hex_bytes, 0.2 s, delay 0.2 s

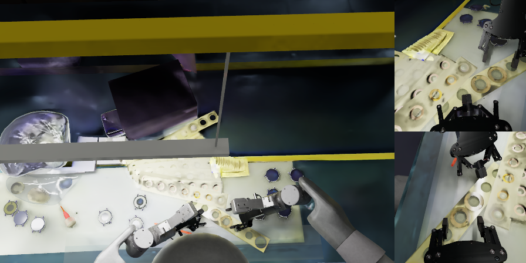R 117 1139 174, -68 72 -15, -21 0 98, 52. L 6 1147 194, 71 54 45, 54 0 -84, 0. Camera 1181, 0 92 40, 100 0 0

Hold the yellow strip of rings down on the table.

81E7E688E80080080044E7B17F6888804806807FFF
